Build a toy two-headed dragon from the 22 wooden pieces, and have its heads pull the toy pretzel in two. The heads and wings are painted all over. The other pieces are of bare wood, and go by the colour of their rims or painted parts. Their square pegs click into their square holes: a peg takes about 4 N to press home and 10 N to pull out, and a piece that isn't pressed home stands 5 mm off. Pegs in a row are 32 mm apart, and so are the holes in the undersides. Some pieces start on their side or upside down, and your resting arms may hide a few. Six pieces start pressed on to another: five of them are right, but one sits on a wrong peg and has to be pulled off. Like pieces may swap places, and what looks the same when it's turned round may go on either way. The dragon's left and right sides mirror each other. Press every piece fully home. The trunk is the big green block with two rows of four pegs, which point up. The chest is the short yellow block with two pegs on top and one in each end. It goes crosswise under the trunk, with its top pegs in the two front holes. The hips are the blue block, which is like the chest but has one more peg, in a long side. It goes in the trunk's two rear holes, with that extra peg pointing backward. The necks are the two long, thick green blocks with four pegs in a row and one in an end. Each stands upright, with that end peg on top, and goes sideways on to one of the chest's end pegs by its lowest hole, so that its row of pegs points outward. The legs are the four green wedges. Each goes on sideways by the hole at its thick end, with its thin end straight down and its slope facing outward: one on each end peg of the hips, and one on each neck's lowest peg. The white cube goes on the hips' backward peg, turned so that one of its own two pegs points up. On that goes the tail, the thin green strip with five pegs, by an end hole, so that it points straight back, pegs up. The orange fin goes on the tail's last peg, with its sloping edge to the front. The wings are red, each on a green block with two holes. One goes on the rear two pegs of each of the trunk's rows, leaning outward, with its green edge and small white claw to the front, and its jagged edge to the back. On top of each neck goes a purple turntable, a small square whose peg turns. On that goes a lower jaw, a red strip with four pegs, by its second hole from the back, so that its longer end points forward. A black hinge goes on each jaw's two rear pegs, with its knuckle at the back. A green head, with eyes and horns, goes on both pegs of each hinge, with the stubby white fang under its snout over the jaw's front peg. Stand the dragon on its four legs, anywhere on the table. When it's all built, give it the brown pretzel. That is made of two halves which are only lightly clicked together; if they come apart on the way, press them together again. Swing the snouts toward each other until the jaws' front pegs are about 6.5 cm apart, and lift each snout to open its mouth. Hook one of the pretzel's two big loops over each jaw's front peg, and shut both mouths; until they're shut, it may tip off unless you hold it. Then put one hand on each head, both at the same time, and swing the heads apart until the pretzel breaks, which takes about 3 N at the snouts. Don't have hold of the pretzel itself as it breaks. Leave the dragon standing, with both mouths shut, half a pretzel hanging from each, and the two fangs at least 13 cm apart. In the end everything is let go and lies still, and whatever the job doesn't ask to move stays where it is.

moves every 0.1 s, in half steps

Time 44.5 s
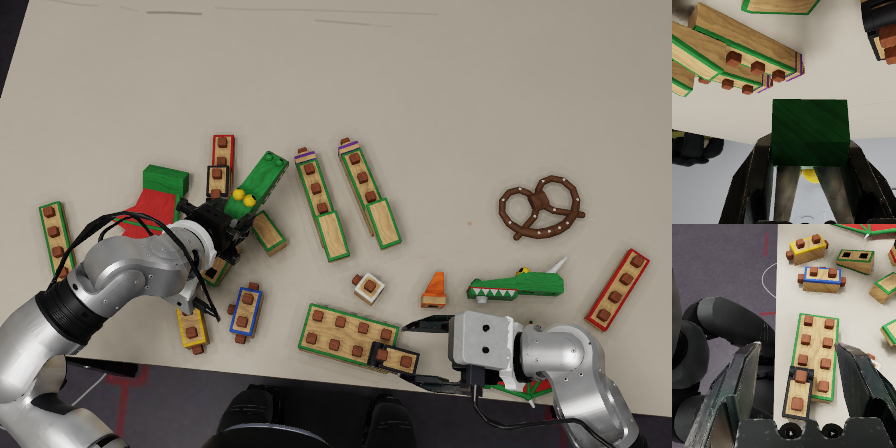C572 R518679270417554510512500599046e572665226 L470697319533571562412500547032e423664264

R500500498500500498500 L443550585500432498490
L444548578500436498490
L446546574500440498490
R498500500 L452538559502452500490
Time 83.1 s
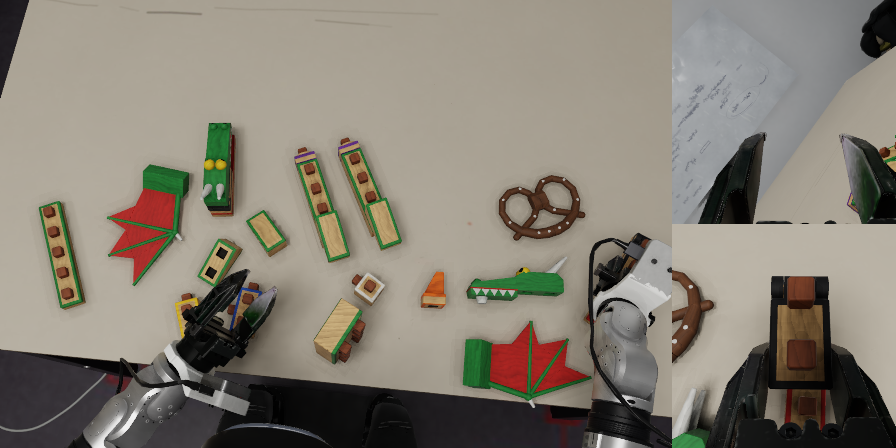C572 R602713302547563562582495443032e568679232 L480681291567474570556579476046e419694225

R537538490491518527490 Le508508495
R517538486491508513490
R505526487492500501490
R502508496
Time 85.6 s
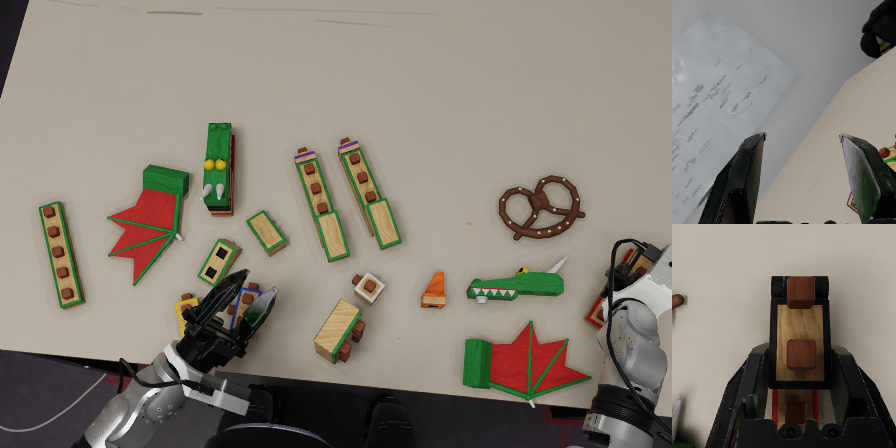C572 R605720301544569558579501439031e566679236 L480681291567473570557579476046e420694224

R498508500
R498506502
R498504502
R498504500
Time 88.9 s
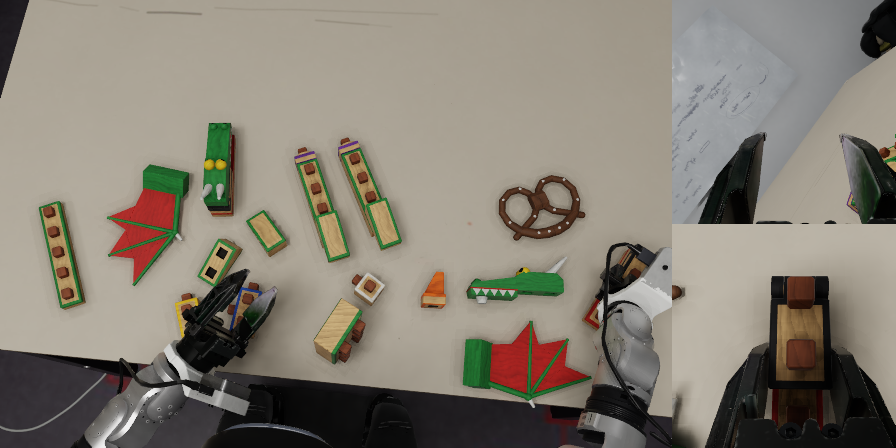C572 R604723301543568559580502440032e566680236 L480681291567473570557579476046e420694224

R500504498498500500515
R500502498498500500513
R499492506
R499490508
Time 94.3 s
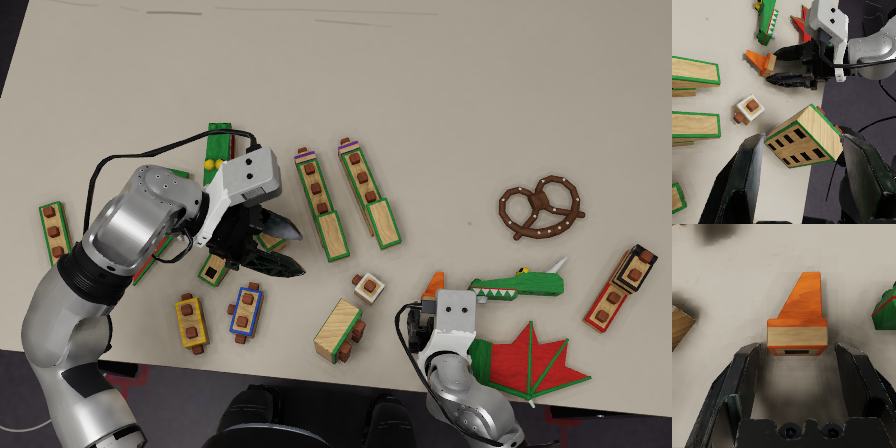C572 R535727292503570572600503493045e557695222 L491676296578560483511460409046e433660273

R501504508
R501500506
hold
R498496504502500500460
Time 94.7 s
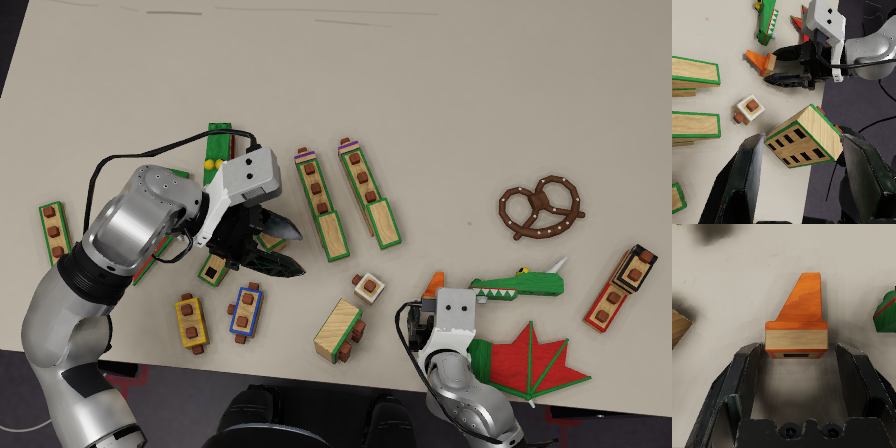C572 R535728292503570572600503493045e556696222 L491676296578560483511460409046e433660273

R500496502502500500460
R500498502502500500469
R500498502502500500470
R500500500502500500470
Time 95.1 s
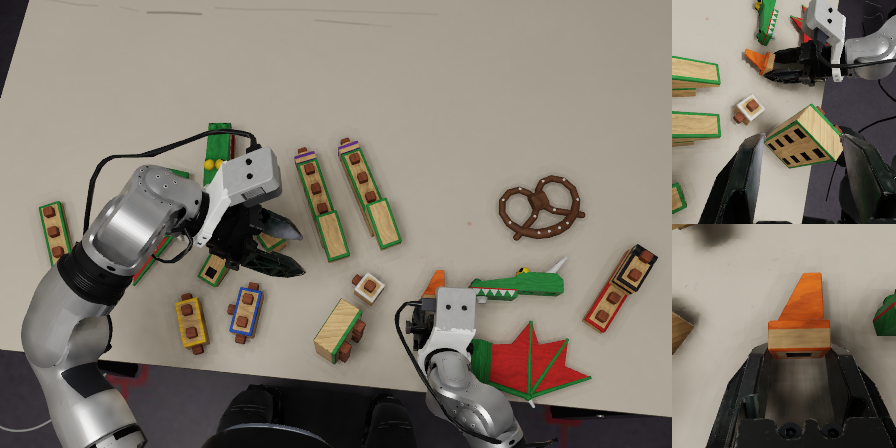C572 R535728293503569572600503493031e556696222 L491676296578560483511460409046e433660273

R500500500500500500470
hold
hold
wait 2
R500494500
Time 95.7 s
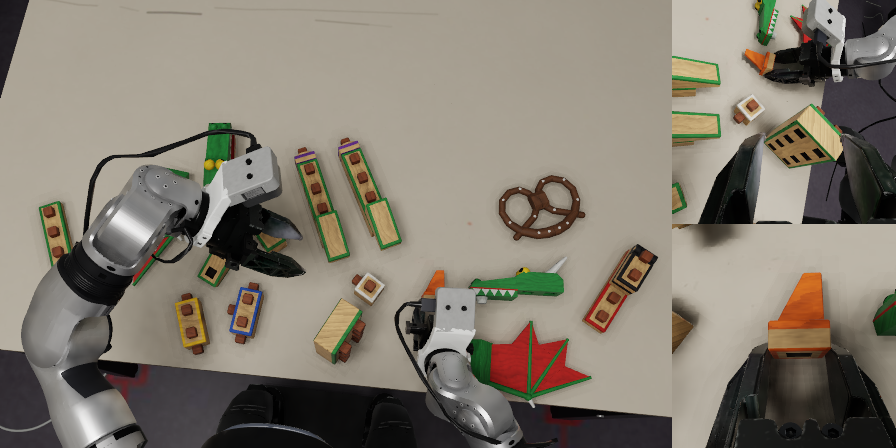C572 R535728293503569572600503493031e556696222 L491676296578560483511460409046e433660273

R500486500
R498470500
R498456500502498500490
R490444503511484493490 L500498500
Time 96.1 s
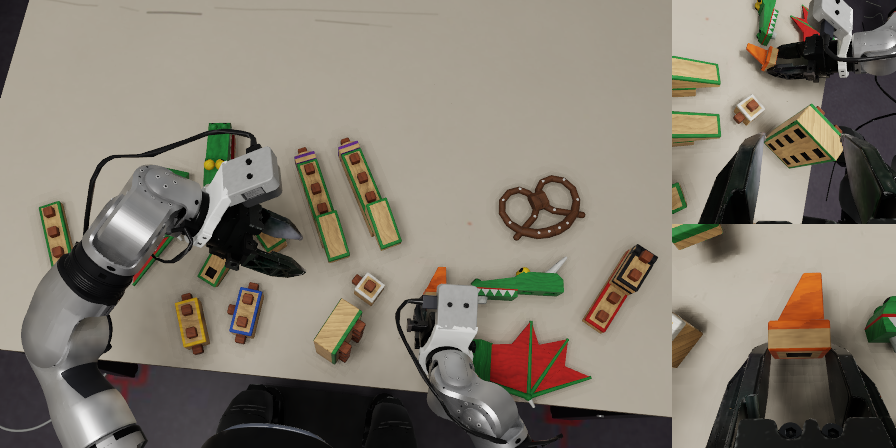C572 R535723293503568573600502494031e558694223 L491676296578560483511461409046e433660273

R482440504521470486490 L500498500500502500500
R473444507532458478490 L500496500502502500496
R469448511537452474490
R463452510539450472490 L502498500500502502491
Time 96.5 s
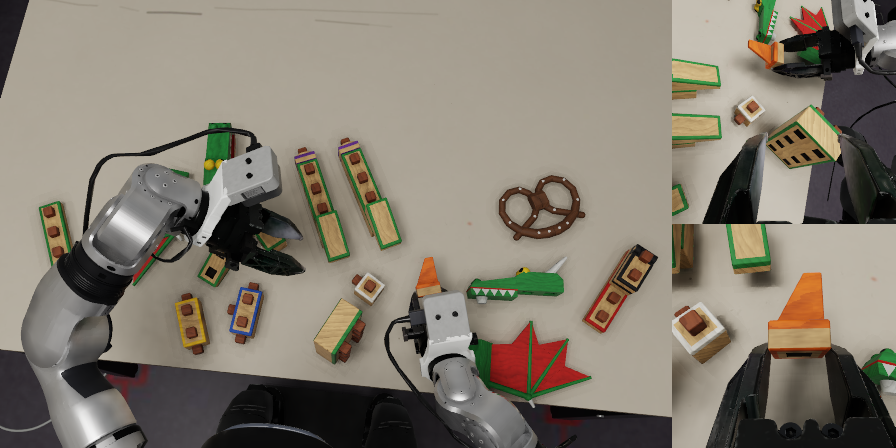C572 R531714294491555583598489518031e562690223 L492676296578560483510461408041e434659273

R461448510539450470490 L502496500500502502493
R454444507539450470490 L502496500500502500490
R452440505541450467490 L500498500500502500493
R446434504541450467490 L500498500500502500490
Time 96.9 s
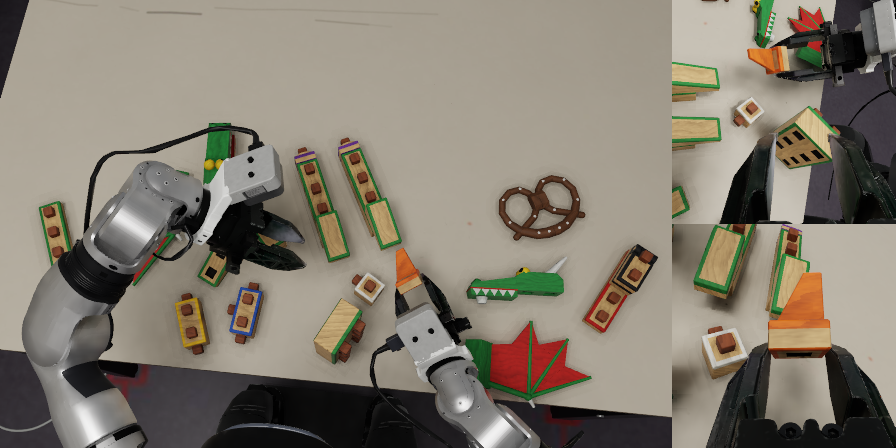C572 R524704296474539588584465541031e566684224 L492675296578560483509462408029e434659273

R444432504539450468490 L500498500500502500493
R442434502539450468490 L500498500500502500493
R446438500539450468490 L502496500
R447446498539452468490 L502496500
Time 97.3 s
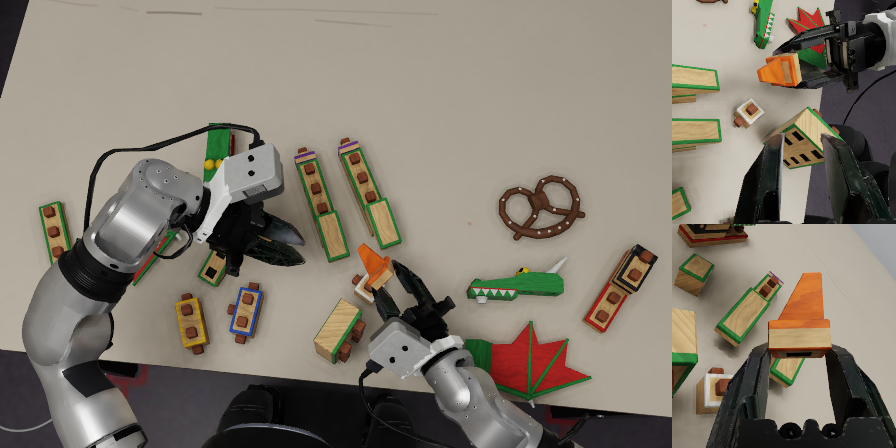C572 R514693296454526585561440552031e568678229 L492674296578560482508462408022e434658273

R449452497541452467490 L502496500502502500500
R456462499541454467490
R462470500543454467490 L502498502
R466478500541456469490 L504500500
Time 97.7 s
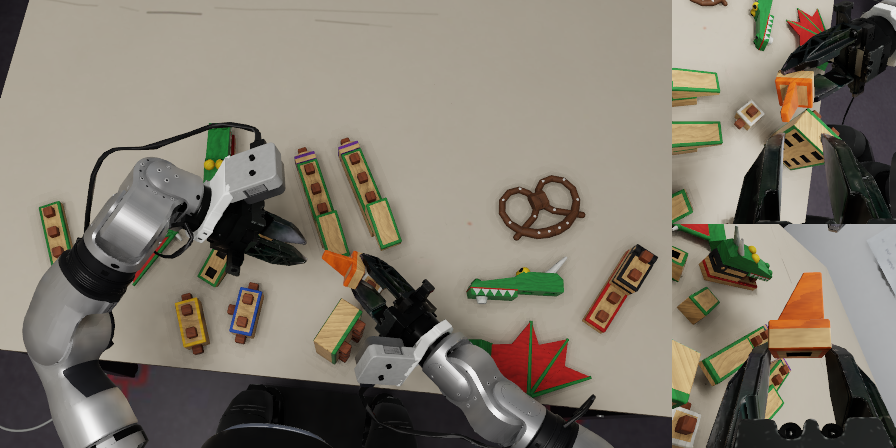C572 R505685296434516574533419548031e569675233 L492674296578560482507463407022e435658273

R470484499539458472490 L506502499
R482492500526474481490 L508508497
R492498501513486489490 L510512495e500500500
R500500502504496496490 L505508493e498498498
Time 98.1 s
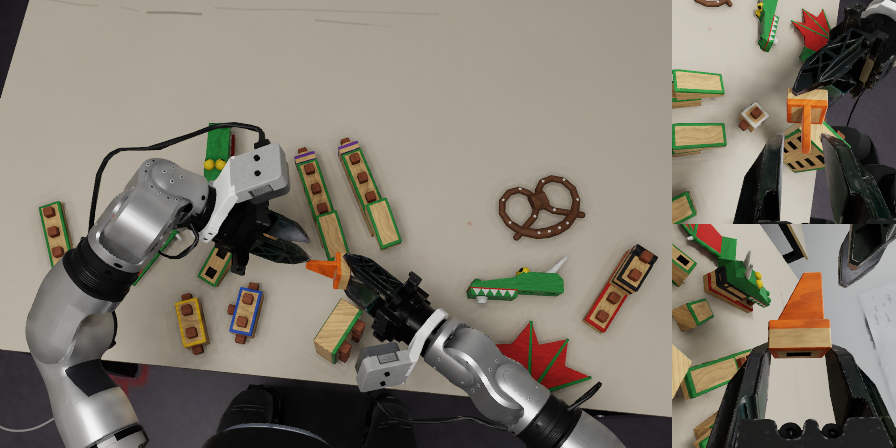C572 R502684296425514565518410540031e568674235 L493675297578561484509464407022e435658273

R502500504 L503506492
R502500504 L502500496
R502500504
R502498504
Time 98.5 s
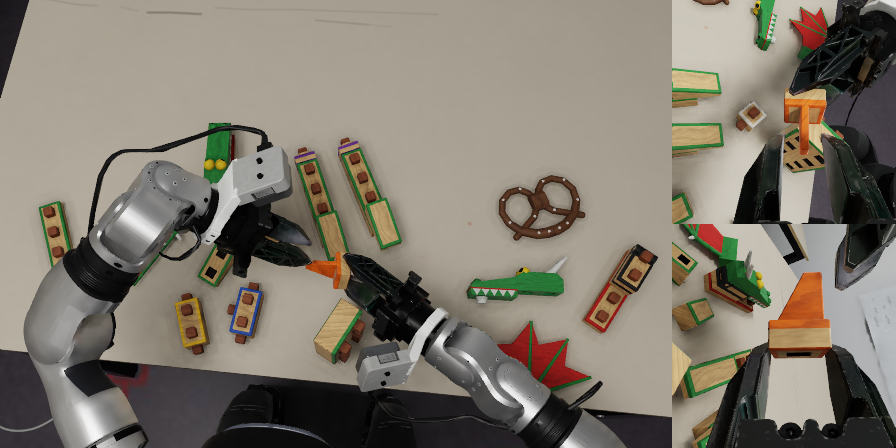C572 R502684296425514565517410539031e568674235 L494675296577561483508464407022e435658273

hold
hold
hold
hold
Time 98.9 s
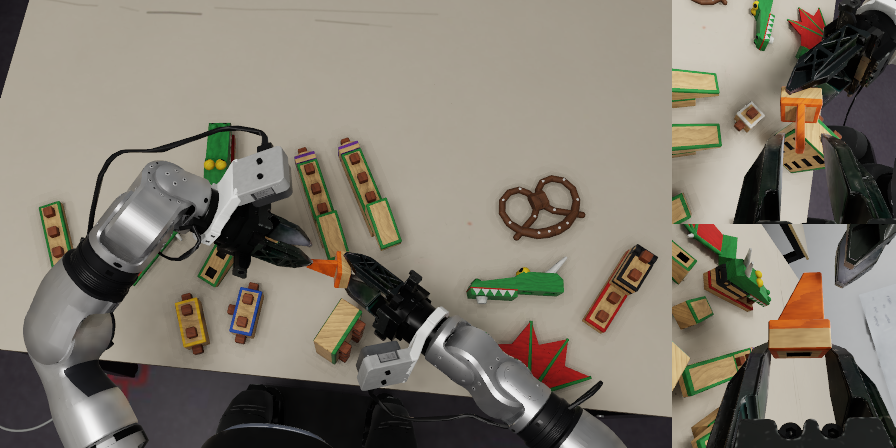C572 R502684296425514565517410539031e568674235 L494675296578561482508463407022e435658273

hold
L506512495498504496500
L511522493495508494500
L511520493495508494500
L515516490498506496500
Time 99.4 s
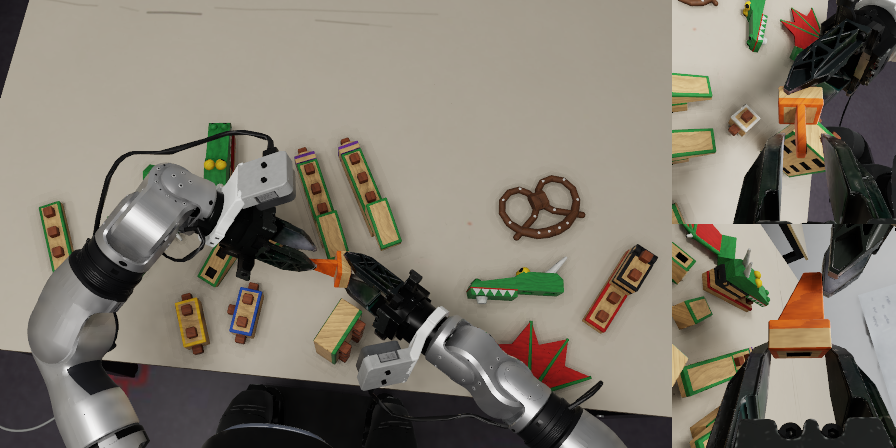C572 R502683296425514565517409539031e568674235 L495677295578558479504462408022e435660273

L513518493
L513518493
L511510493
L511512493
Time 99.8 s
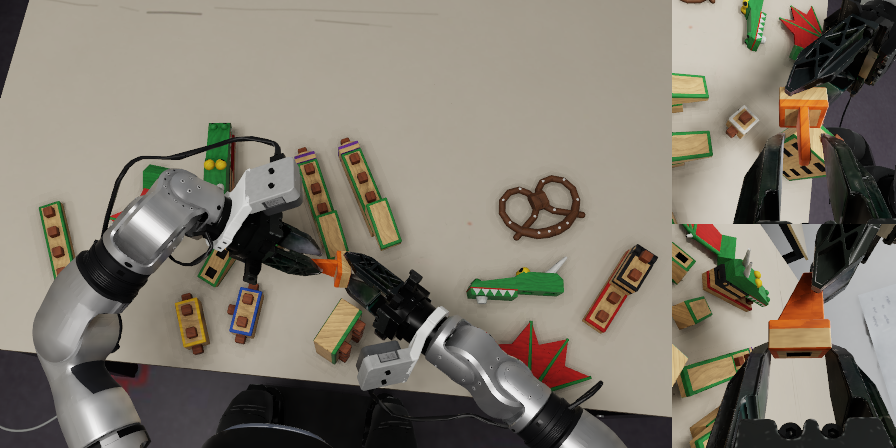C572 R502683296425514565517409539031e568674235 L497680295578558479504461408022e435662274

L513512493
L511512493
L507508493
L505508493
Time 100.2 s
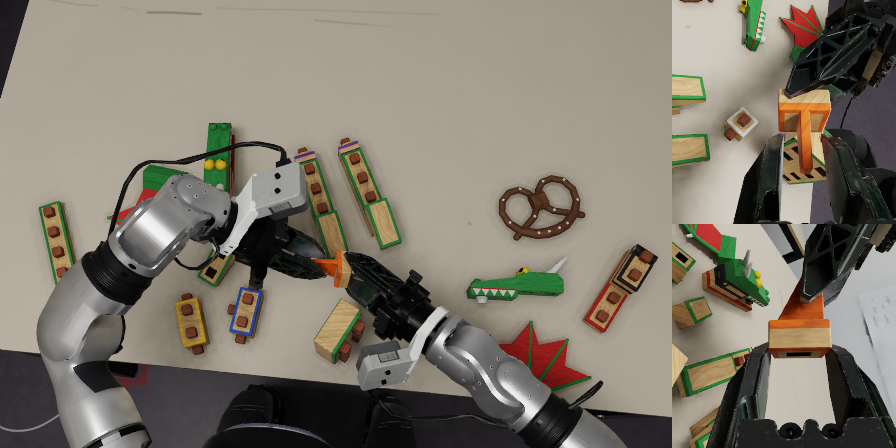C572 R502683296425514565517409539031e568674235 L498681294578558479504461408022e436663274

L506504495
L504504496
L504502498500500500479
L502502498500500500479
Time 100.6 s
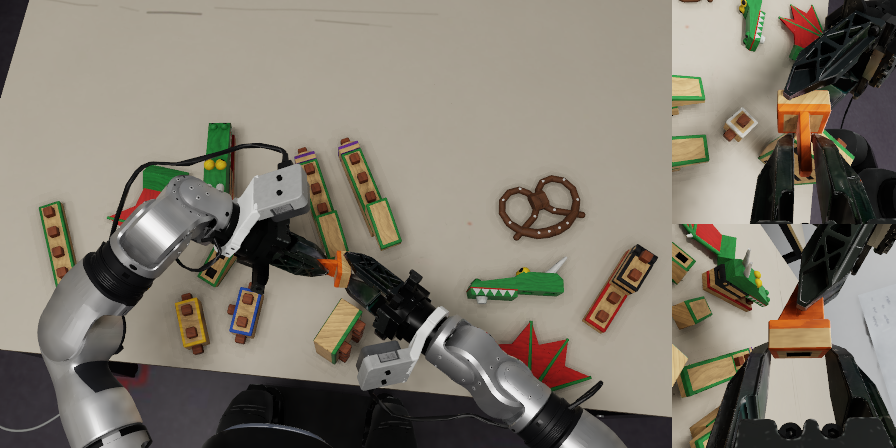C572 R502683296425514565517409539031e568674235 L498682294578558479504462408008e436663274

L502502498500500500490
L502502496498500500495
L502500498498500500495
L502500498498502500495
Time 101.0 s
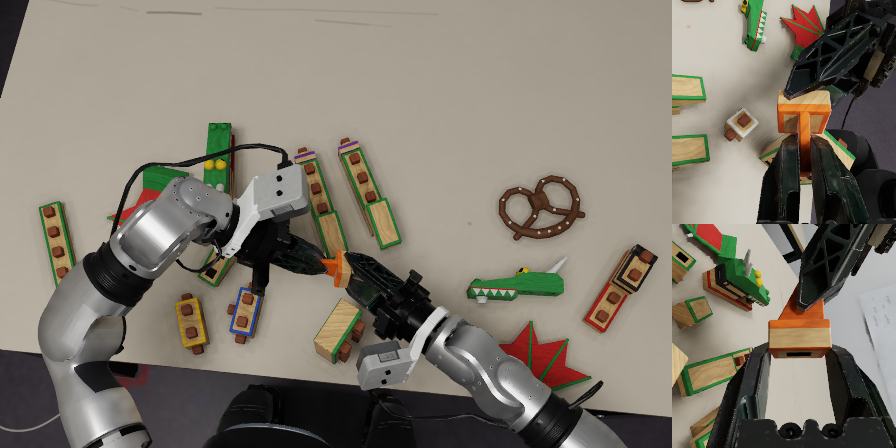C572 R502683296425514565517409539031e568674235 L498682294578558479504462408006e436663274

hold
hold
hold
hold
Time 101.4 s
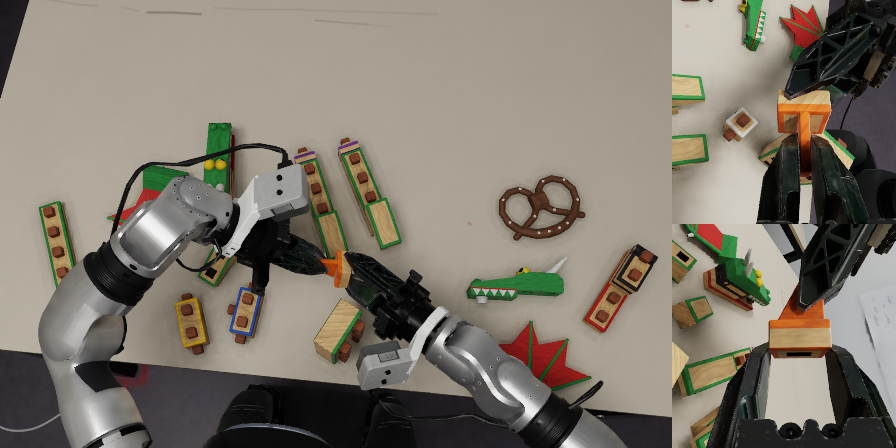C572 R502684296425515565516409539031e568674235 L498682294578558479504461408006e436664274

R500500500502500502516
R500500498502500500516
R500500500500500500514
R502506500 L497500506
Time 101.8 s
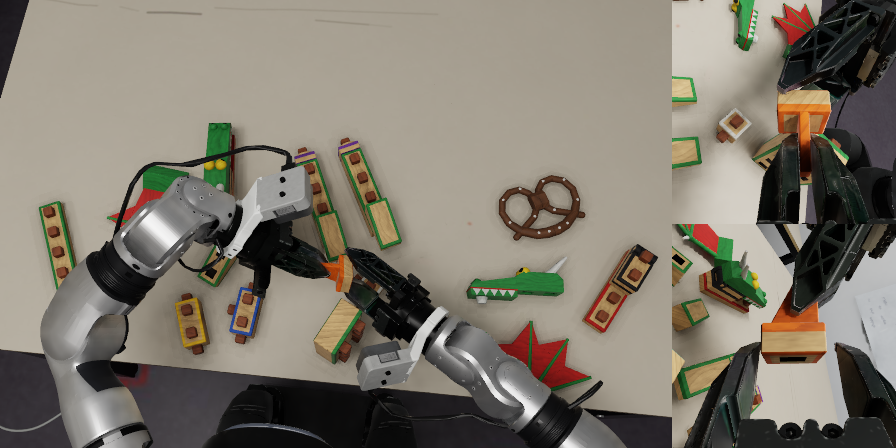C572 R502683296425513565517409538045e568674235 L499682293578558476502460409006e436664274

R502504500 L497500506
L496500504
hold
R506500495
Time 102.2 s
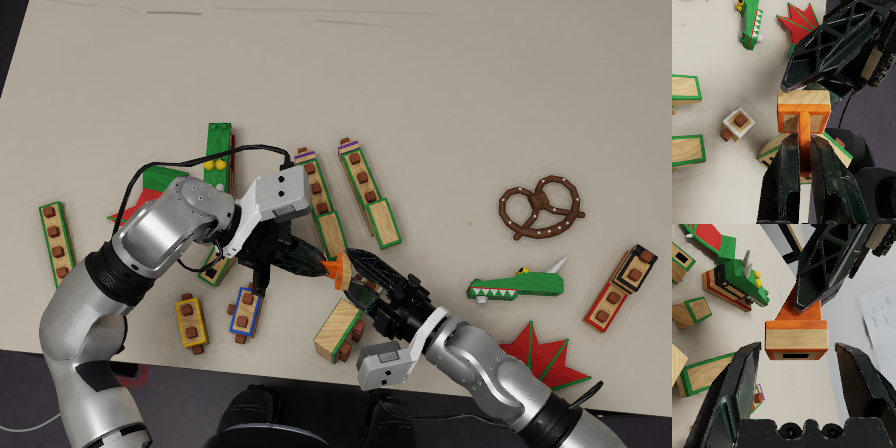C572 R503683296425514565516409539046e569673235 L498682293578558478503461408006e436663274

R509498491
R520494478502498500500 L496500500502500500496
R525488469504494500500 L492502501504502502496
R520490464514480482500 L464514500517514512495
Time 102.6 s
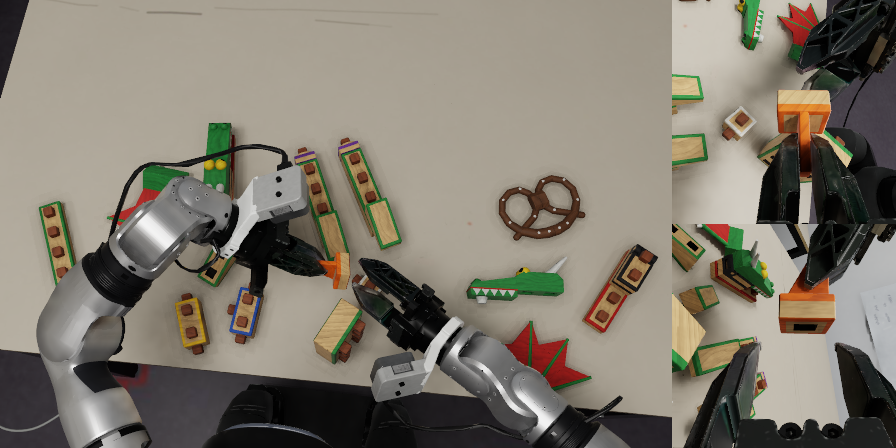C572 R507684293425517564512408538046e570669231 L497682293578559478502462407006e435663273

R510490465525466469500 L435526497531524523495
R503498472532460456500 L415536497540530532495
R501508476531458452500 L413538495540534532495
R498510478529458453500 L411540495540536534495
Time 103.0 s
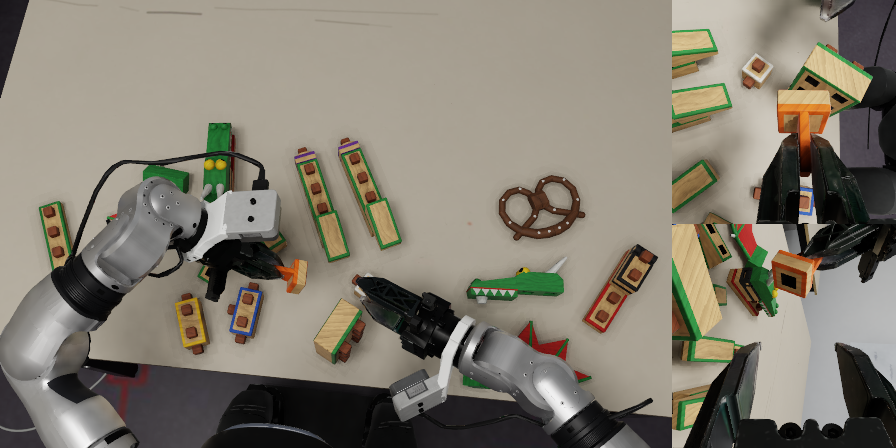C572 R507683288417525549483404521046e571664231 L483686293564575481491483402006e428660268

R500516480529460451500 L405542496542536536495
R502518480529460451500 L399546493542538540495
R502520480529460451500 L392548491541538542495
R502520480527462451500 L387550492541540542495
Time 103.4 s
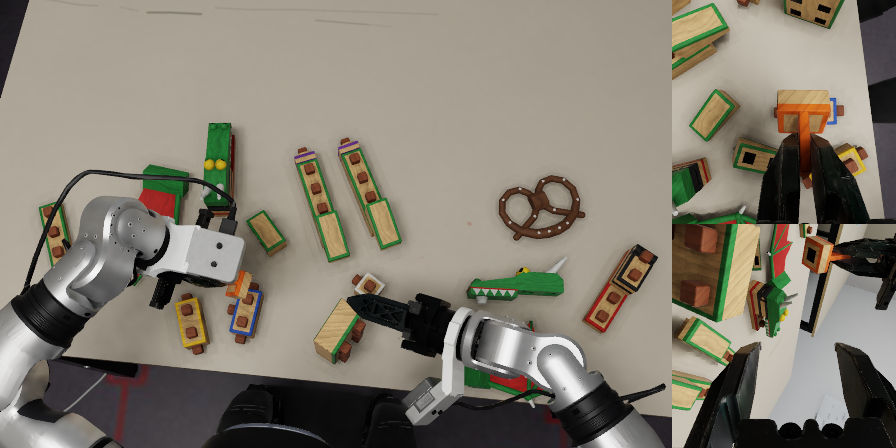C572 R506684285416540536456410497046e570662235 L467692292545589490475502403006e421658262

R502520480527462451500 L385552494541540542495
R502518482527462453500 L383550494539542544495
R502518482527462453500 L385548496539544544495
R504520483527462453500 L383546498537546546495
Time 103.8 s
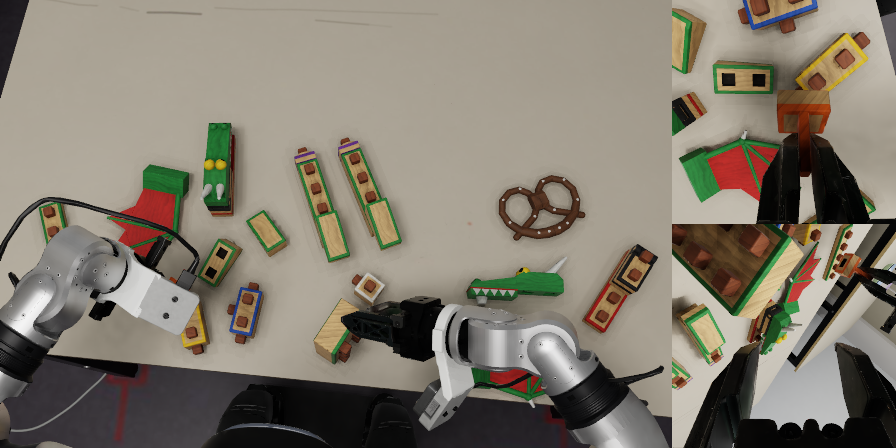C572 R506686281424560525435432465046e569660241 L444700292518598508449516416006e414655249

R504520483527462453500 L385546500533548545495
R504520485529462453500 L390544502531548545495
R504518485531462452500 L390542504529546545495
R504518485531462452500 L392536506527544543495
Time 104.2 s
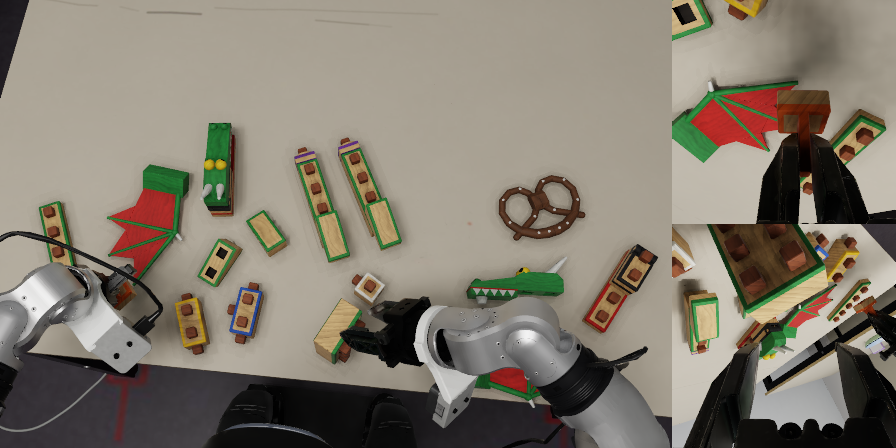C572 R505687279436573522431457442046e567659246 L428706293500597525426517435006e412653242

R505518487531462452500 L396534507525544542495
R505516487527466455500 L406532506522540538495
R505516489526470459500 L414530503518536536495
R505514491519476468500 L428530502513528529495
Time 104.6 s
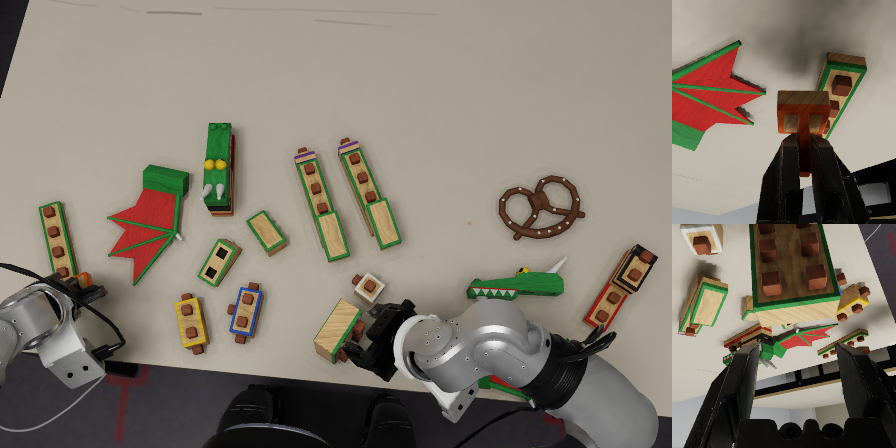C572 R505689277453584526440490421046e563655252 L413710296489589543408507461006e412650238

R505514491515480474500 L438530501511522525495
R504508498508488483500 L455528497506512515495
R502506500503494492500 L469524493501504510495
R500504500 L481518492
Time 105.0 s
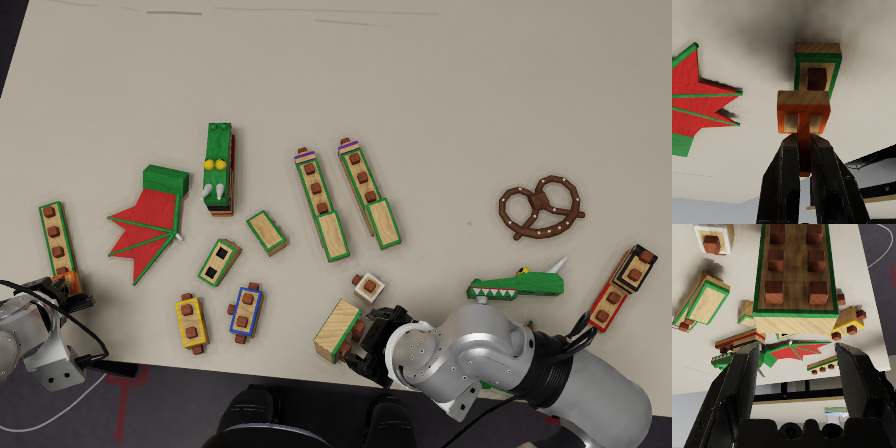C572 R506690276458587527446500416046e561654254 L408713297487586549405503469006e412651237

L485514492
L487512491
L487510489
L487510489
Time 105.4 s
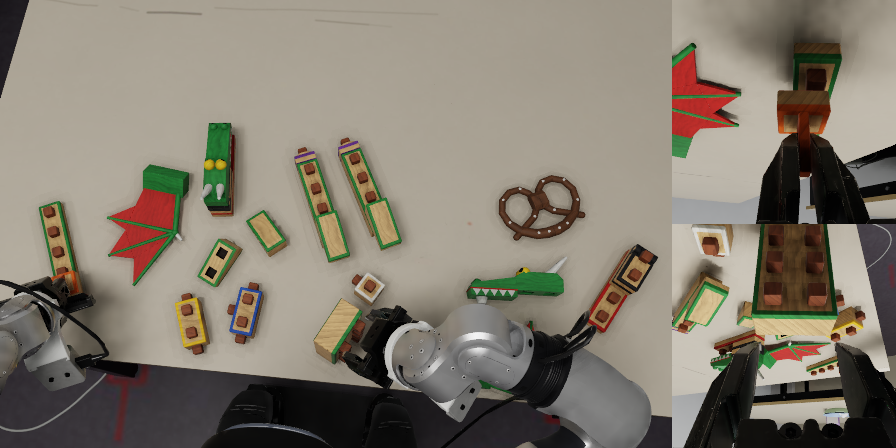C572 R506690276458587527446500416046e561654254 L408714297486586549405502469006e412651237

L487510489
L489506493
L494504497
L496502496
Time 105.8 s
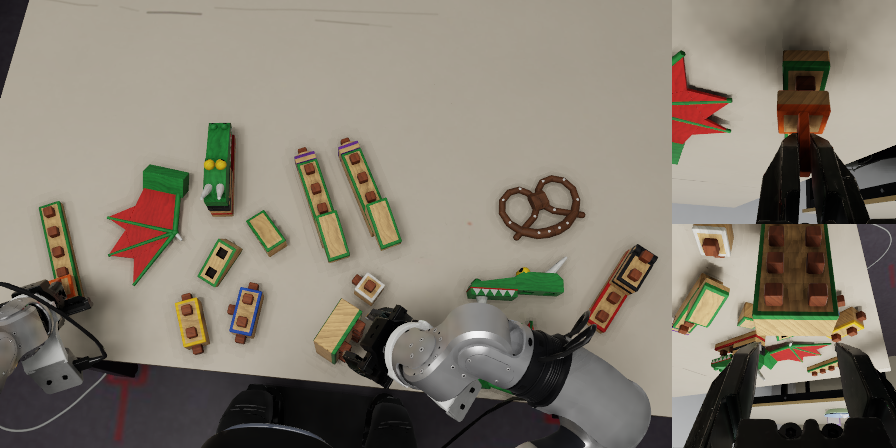C572 R506690276459587526446500416046e561654254 L406715296485587548405501468006e412651237

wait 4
L498502500
L498504498
L498504498
hold
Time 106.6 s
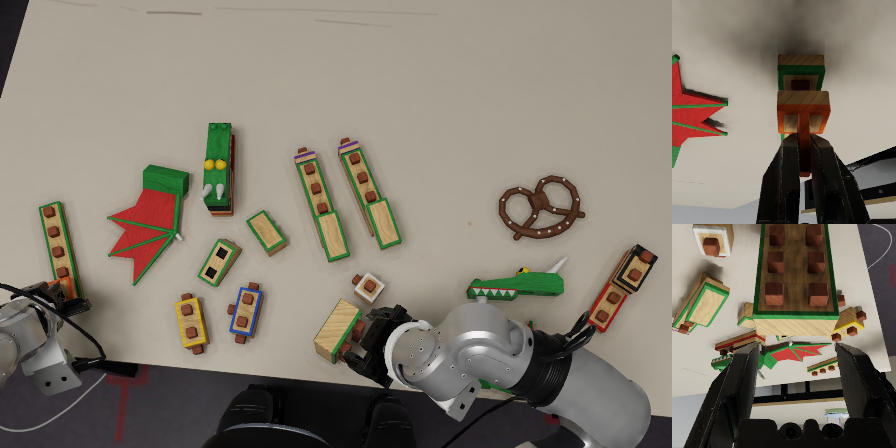C572 R506690276459587527446500416046e561654254 L406716295484587547405500468006e412651237

L500502500
L502504500
L502504500
hold
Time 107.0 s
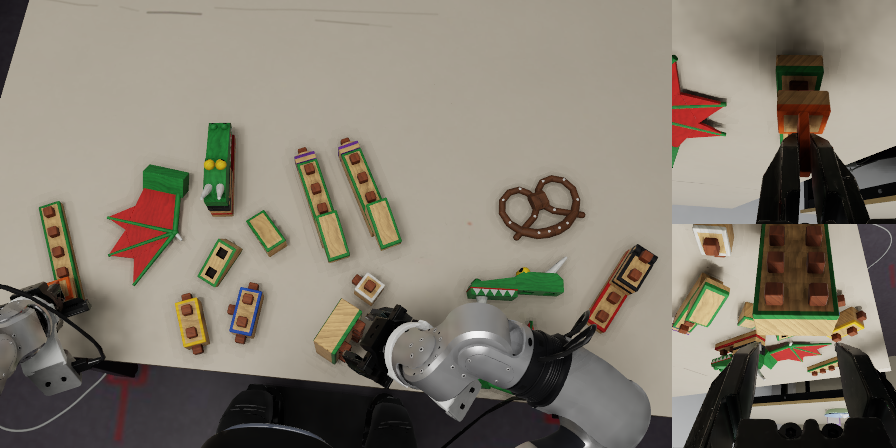C572 R506690276459587527446500416046e561654254 L405716295484587548405500468006e412651237

L502504500
L502506500
L502506500
L502506502
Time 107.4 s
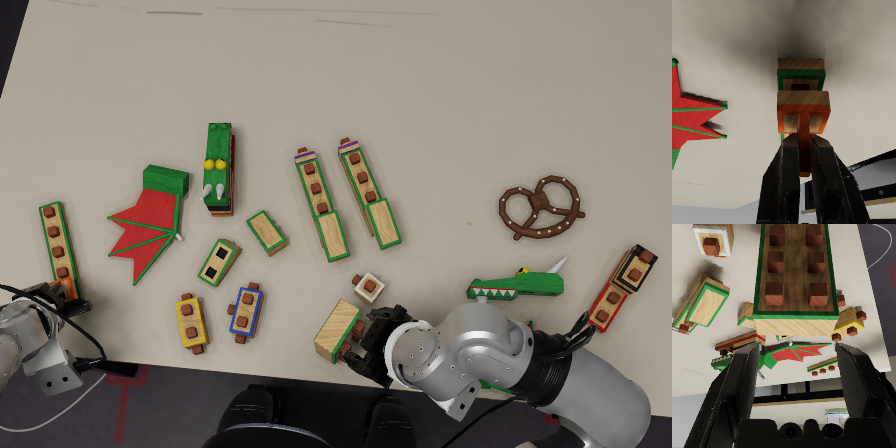C572 R506690276459587527446500416046e561654254 L406716295485587548405501468006e412651238

L500506500
L502508500
L502508500
hold
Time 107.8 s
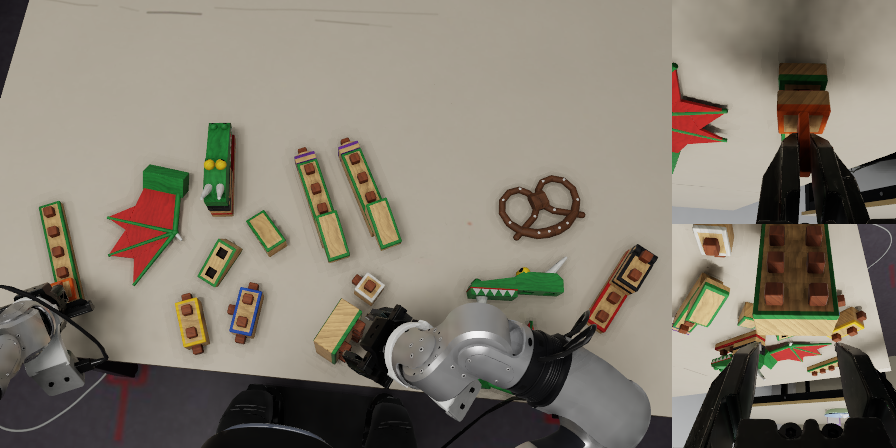C572 R506690276459587527446500416046e561654254 L406717295485587547405501468006e412651238

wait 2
L501508494496500498495
L505518489494500499495
L506524485492502497495
L508530481490502497495
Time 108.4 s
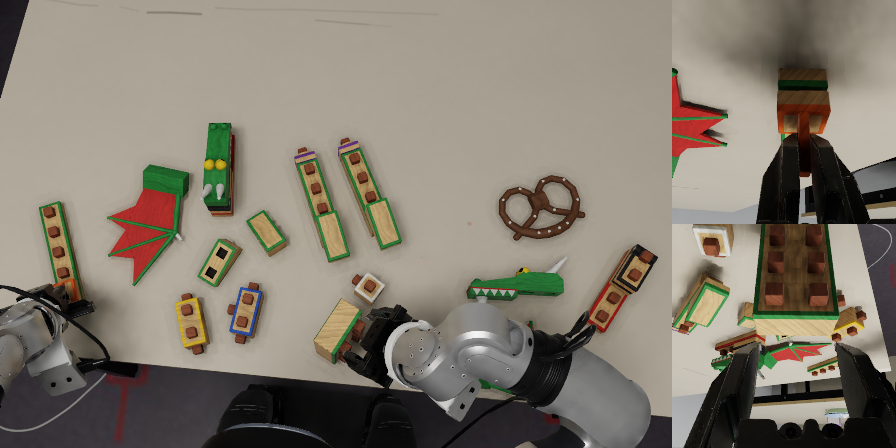C572 R506690276459587527446500416046e561654254 L406719295485587547405501468006e412652239

L508524483490502497495
L508522483490502497495
L508522483490502497495
L508522483490502497495
L508520485490502497495
L504508496496500498495
L496498504502500502495
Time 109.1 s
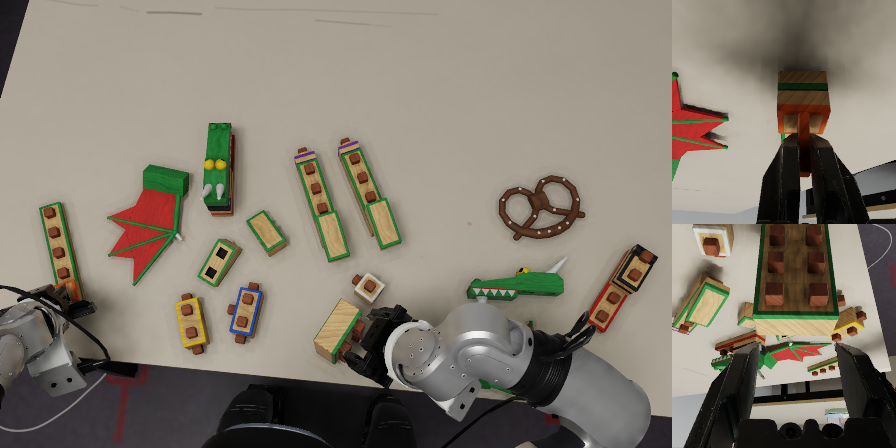C572 R506690276459587527446500416046e561654254 L406719295485587547405501468006e412652239

hold
hold
hold
hold
L500502500500498500516
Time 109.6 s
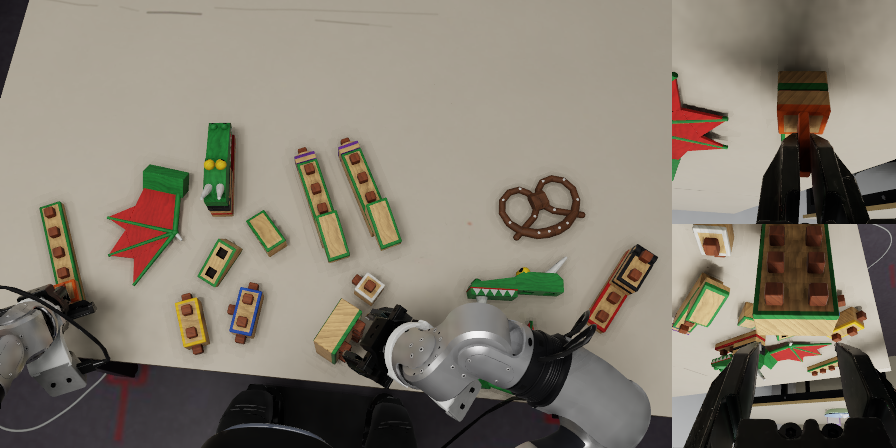C572 R506690276459587527446500416046e561654254 L406719295485587547405501469007e412652239

L500502500500498500516
L500502498500500500512
hold
hold
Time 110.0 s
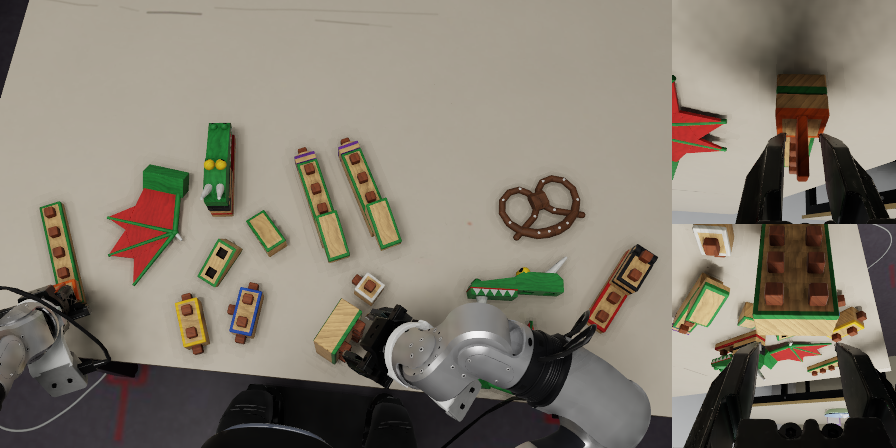C572 R506690276459587527446500416046e561654254 L406720295485587547405500468020e412652239

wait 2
L500494496
L501490492
L506478481
R502500500 L511470473
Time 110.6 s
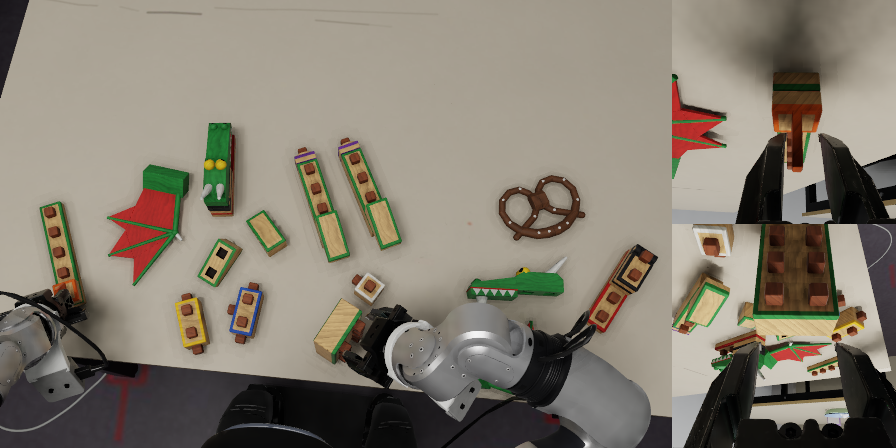C572 R506690276459587527446500416046e561654254 L406717293484587547405499468020e412650237

L513470474
L516478482
R504504502500502500521 L513484491
R508510501500504498521 L509488493
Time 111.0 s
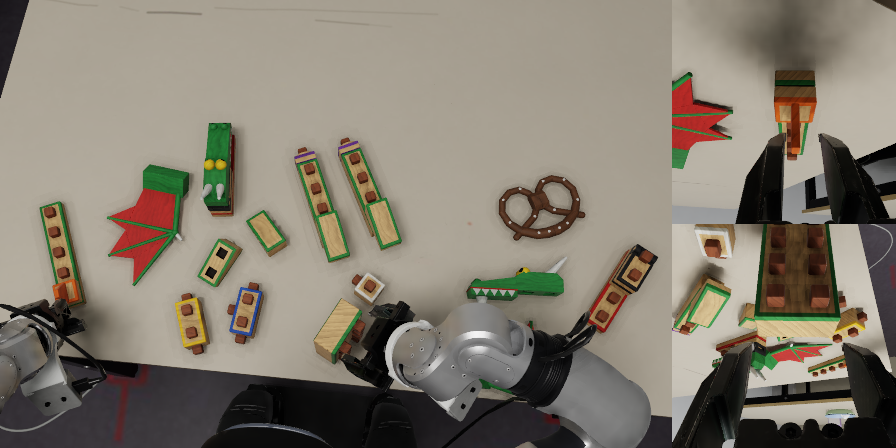C572 R506691276459587527445500416060e561655254 L407714289484587547405500469020e413647233

R506532499500504498523 L506492497
R504552498500502500513 L504496500
R496546500502500500507 L504498502
R491524509 L502496502
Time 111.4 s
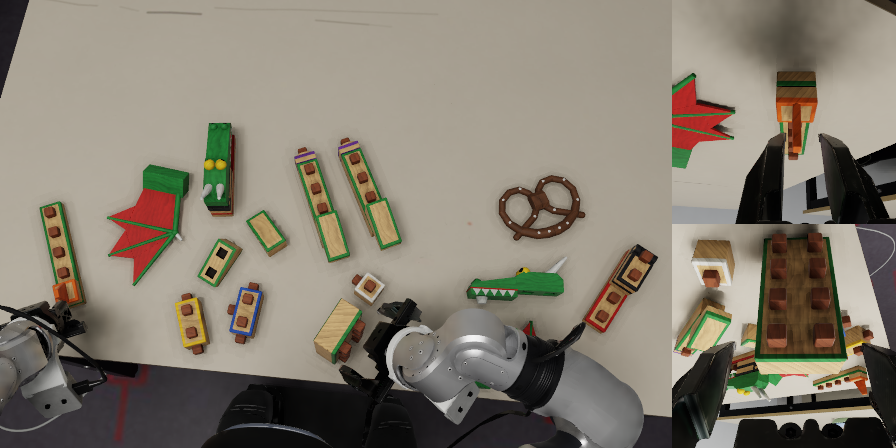C572 R507698276460588526443499418077e562660253 L408713289484587547405500469020e413646232

R491506507 L502496502
R496506502 L502496502
hold
hold
